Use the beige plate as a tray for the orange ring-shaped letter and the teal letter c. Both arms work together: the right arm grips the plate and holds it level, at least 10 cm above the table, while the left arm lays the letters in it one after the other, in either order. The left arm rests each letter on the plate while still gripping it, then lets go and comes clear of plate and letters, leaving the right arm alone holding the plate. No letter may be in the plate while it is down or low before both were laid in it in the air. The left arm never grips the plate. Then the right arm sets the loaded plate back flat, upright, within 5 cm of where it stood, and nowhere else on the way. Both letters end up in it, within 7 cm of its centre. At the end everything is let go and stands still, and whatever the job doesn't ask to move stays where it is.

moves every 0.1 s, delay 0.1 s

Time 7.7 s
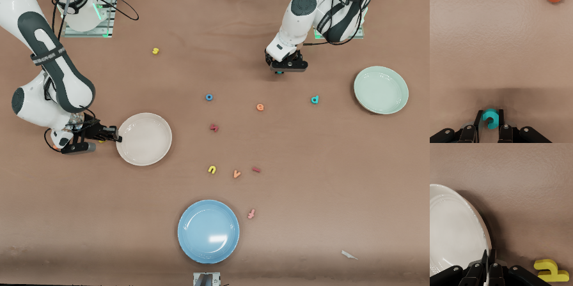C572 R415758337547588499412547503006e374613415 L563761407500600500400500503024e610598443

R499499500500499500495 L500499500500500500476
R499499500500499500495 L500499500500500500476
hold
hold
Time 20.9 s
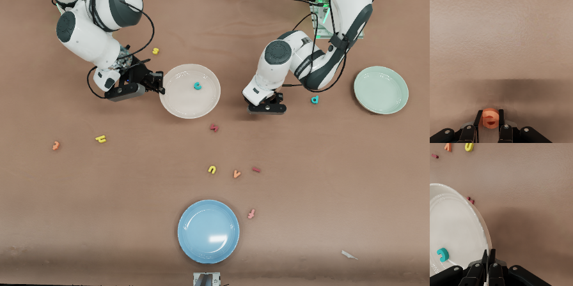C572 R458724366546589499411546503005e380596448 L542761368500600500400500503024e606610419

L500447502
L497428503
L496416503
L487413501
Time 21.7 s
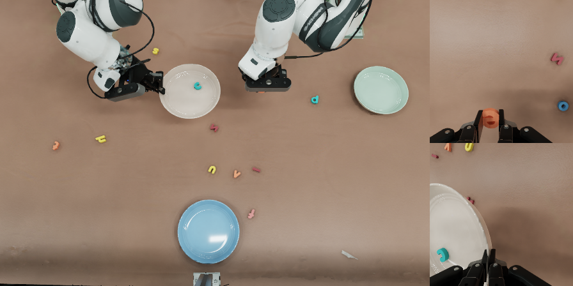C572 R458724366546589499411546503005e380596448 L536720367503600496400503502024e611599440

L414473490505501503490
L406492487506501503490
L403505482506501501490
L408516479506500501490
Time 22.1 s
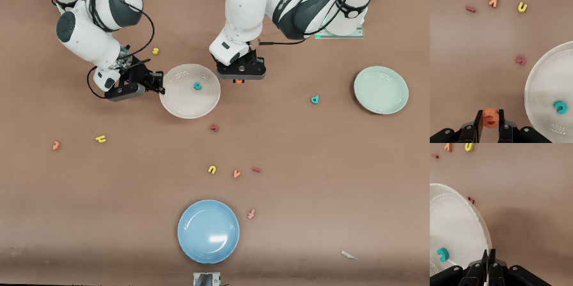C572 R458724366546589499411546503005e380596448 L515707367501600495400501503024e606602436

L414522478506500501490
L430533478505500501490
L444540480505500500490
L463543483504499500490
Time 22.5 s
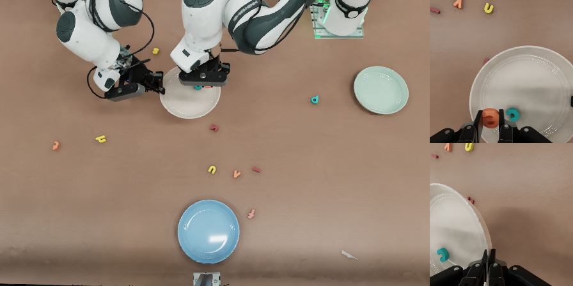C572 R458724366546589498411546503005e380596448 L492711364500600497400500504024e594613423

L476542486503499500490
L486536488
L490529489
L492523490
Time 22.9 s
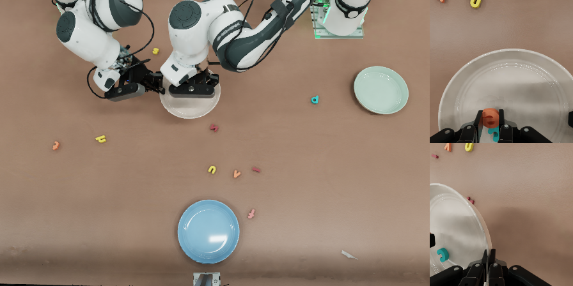C572 R458724366546589498411546503005e380596448 L487722363501600499400501503024e587621418

L492520491
L492517492
L493517493
L493515493
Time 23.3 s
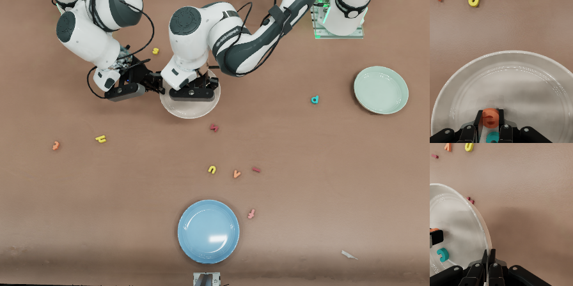C572 R458724366546589498411546503005e380596448 L486725362501600499400501503024e586623417

L493513493
L493512493
L493511493
L493511493
L494511493
L494510494
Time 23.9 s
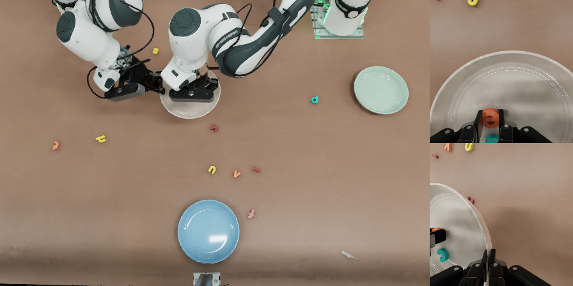C572 R458724366546589498411546503005e380596448 L486726362501600499400501503024e586623417

L495508495
R500500500 L500500500500500500490
R500500500 L500500500
hold
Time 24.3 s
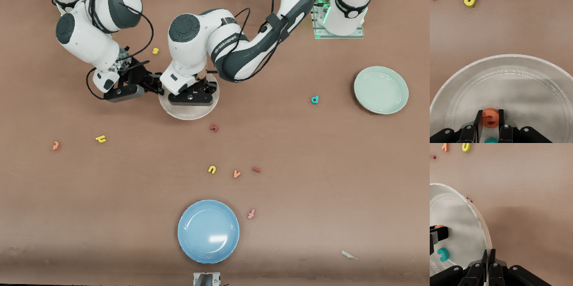C572 R457725366546589499411546504005e380596447 L485728360500600500400500502024e585625415

L501499501
L501499502
L501499502
L502499502500500500514
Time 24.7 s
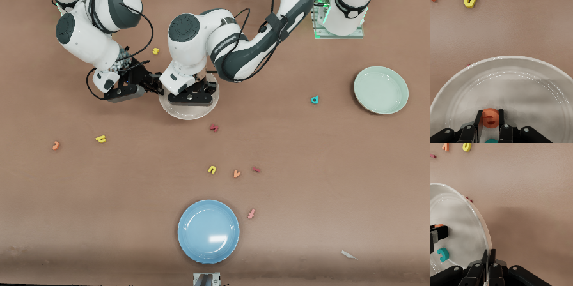C572 R457725366546589499411546503005e380596447 L485728360500600499400500503024e585625415

L502499502500500500513
L502499502500500500513
L502499502500500500508
L501498502
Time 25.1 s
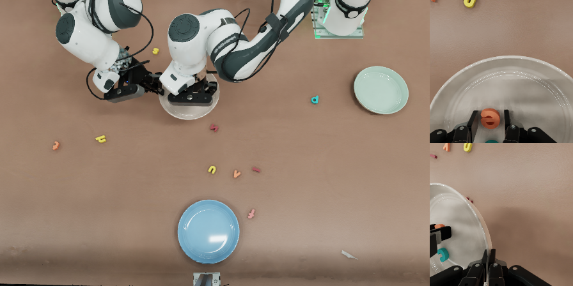C572 R457725366546589499411546503005e380596447 L485728360500600499400500503037e585625415

L501498502
L501498502
L502498502
L502499501
L503499501
L503499501
L503490501
L503480501
L504461501
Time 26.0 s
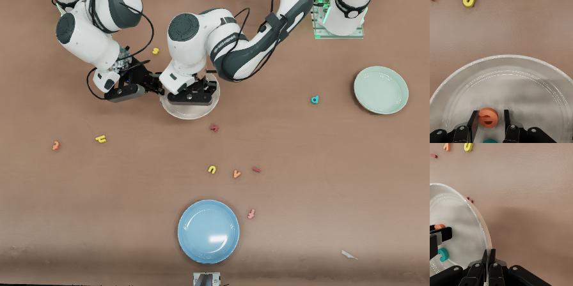C572 R457725366546589499411546502005e380596447 L484727360500600499400500503037e585625416

L507444501
L521437501
L533437502
L550450503503500500500
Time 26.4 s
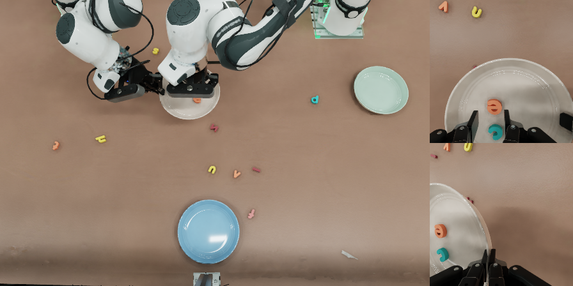C572 R457725366547589499412547503005e380596447 L487714359501600496400501502037e589620418

L563465506504501500500
R494500497 L565480508504502500500
R489500494 L560488510504502501500
R477500485 L544493511503502502500
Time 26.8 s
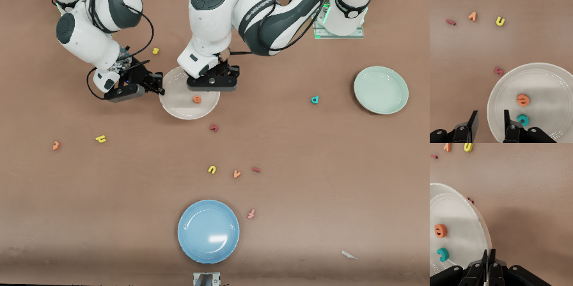C572 R457725366547589498412547503005e380596447 L502703357502600497400502501037e598611424

R466500478 L530495511502502502500
R451500468 L516496511502502502500
R441500462 L506496510502502503500
R434500457 L500496509502502503500
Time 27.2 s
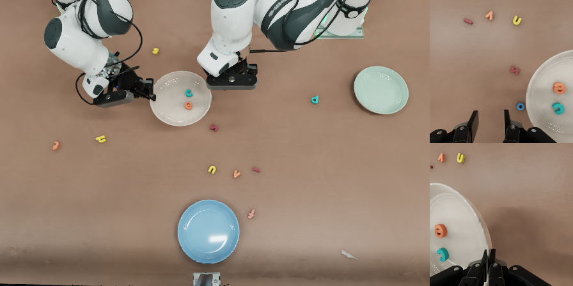C572 R448725359546589496412547504005e378596446 L513702358503600497400503501037e603605429

R431501453 L498496507503502503500
R434513455502497501495 L498495506503501503500
R438525456502497502495 L498495505503501503500
R450547463503496502495 L499495504502501503500
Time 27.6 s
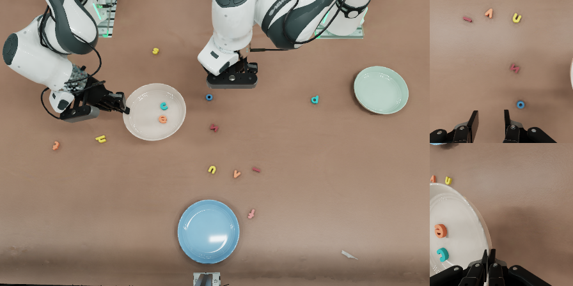C572 R428723347548588495413548505005e374597443 L512702359502600498400502501037e604605430

R460564468503496502495 L501496502
R474574477503496502495 L502497500
R484577482503496501495
R493569486502497500495
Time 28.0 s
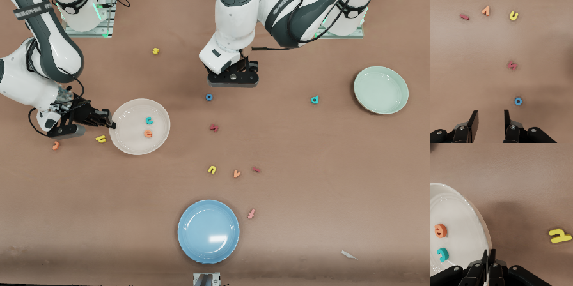C572 R416738340547588497412547504005e373602431 L512701360500600500400500502037e604604431

R498559489
R500545490 L499502500
R500533491
R500523492
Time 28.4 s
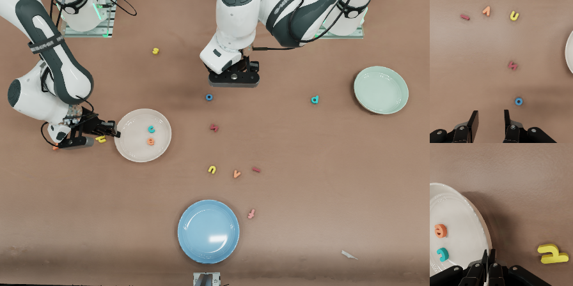C572 R415754339546589499411546504005e375609420 L513701360500600499400500502037e604604431

R499517492
R499512493
R498510494
R498509495
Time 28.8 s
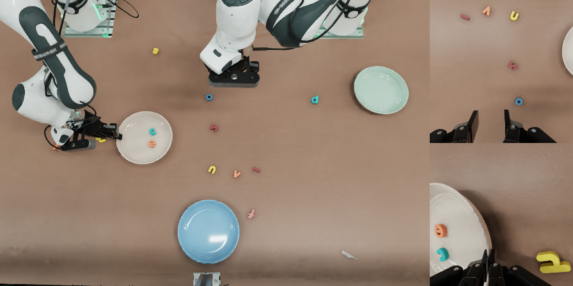C572 R415757338546589499411546504005e375611417 L513701360500600499400500502037e604604431

R498509495
R498509496
R498509496
R498509496
R499507497
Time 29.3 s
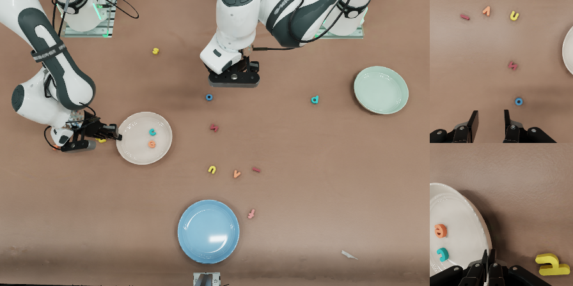C572 R415758338546589499411546503005e375612417 L513701360500600499400500502037e604604431

R500504498
R501502499
R501502500
R501502501
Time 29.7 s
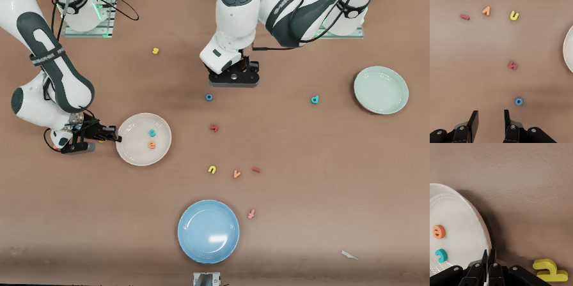C572 R414758337547588499412547503005e374613415 L513701360500600499400500502037e604604431

R501504502
R501506502
R501508502
R501510502
R500500500
hold
R500499500
hold
R500499501500500500514
R499499501500500500514
R499499501500500500514
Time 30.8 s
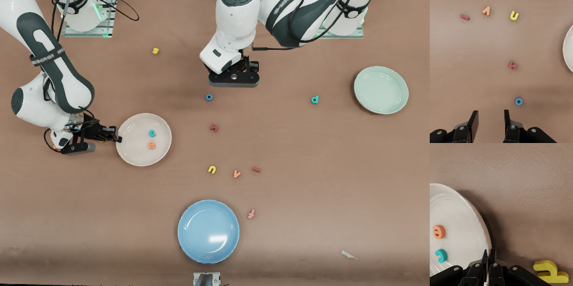C572 R414759336547588498412547503010e374613415 L513701360500600499400500502037e604604431

R499499501500500500505
R499498501
R499497501
R499497501
R499497501
R499497501
R499497501
R499497501
R496491501500500500515
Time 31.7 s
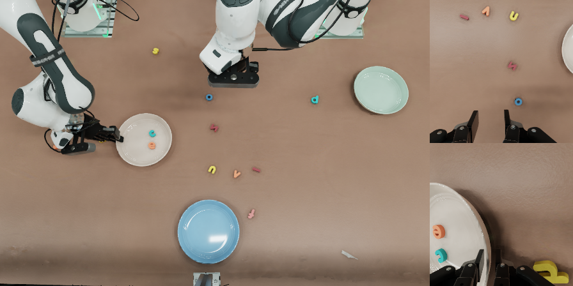C572 R414759337547588499412547503019e374613415 L512701360500600500400500502037e604604431

R492484501500500500515
R484468501500500500516
R476453504
R472443507
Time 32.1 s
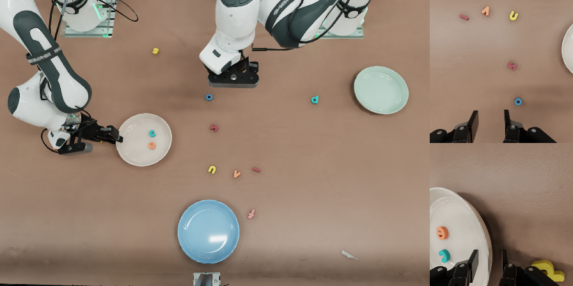C572 R413755335548588497412548503035e373612417 L512701360500600500400500502037e604604431

R471439511
R475445515502500502500
R479454516502500503500
R484469517503500503500
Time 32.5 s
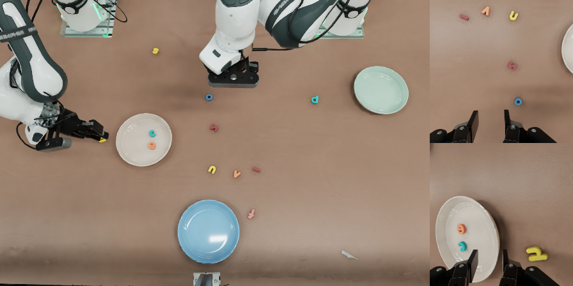C572 R406738333550587496413550502036e370605426 L512701360500600500400500502037e604604431

R488480516503500504500
R491491514504499504500
R492498513504499504500
R493501511503500503500
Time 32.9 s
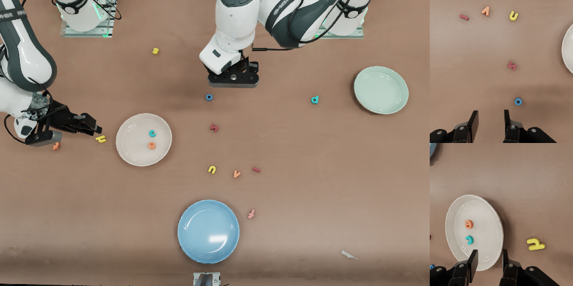C572 R404731334550587496413550501036e369601431 L512701360500600500400500502037e604604431

R493501510503500503500
R493501510503500503500
R493500509503500503500
R495499508502500503500
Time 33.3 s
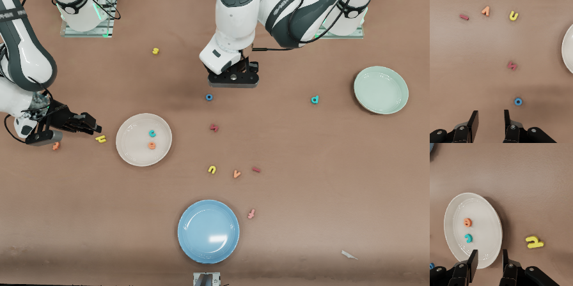C572 R404732335549587497413549502036e369601432 L512701360500600500400500502037e604604431

R497498506
R499498504
R500498502
hold
